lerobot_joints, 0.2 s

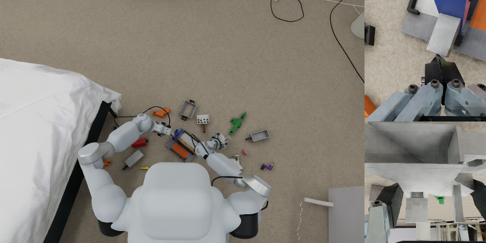R joints -43 64 -26 78 -100 -20 -75, 443 -287 59, 44 -53 -73, 78 62 2, 69. L joints 12 -58 51 -64 3 -4 42, 479 70 73, 8 -49 -87, -92 30 -26, 0. Camera 43 -14 1495, 34 0 -94, 1 -100 0
{"right_j1.pos": -42.6, "right_j2.pos": 63.7, "right_j3.pos": -26.5, "right_j4.pos": 77.7, "right_j5.pos": -100.5, "right_j6.pos": -19.5, "right_j7.pos": -74.9, "right_grip.pos": 68, "left_j1.pos": 12.4, "left_j2.pos": -57.9, "left_j3.pos": 50.6, "left_j4.pos": -64.5, "left_j5.pos": 3.2, "left_j6.pos": -4.0, "left_j7.pos": 41.6, "left_grip.pos": 0}

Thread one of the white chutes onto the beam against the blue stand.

{"right_j1.pos": -44.6, "right_j2.pos": 62.6, "right_j3.pos": -21.9, "right_j4.pos": 81.9, "right_j5.pos": -94.1, "right_j6.pos": -21.0, "right_j7.pos": -73.6, "right_grip.pos": 55, "left_j1.pos": 12.4, "left_j2.pos": -57.9, "left_j3.pos": 50.6, "left_j4.pos": -64.5, "left_j5.pos": 3.2, "left_j6.pos": -4.0, "left_j7.pos": 41.6, "left_grip.pos": 0}
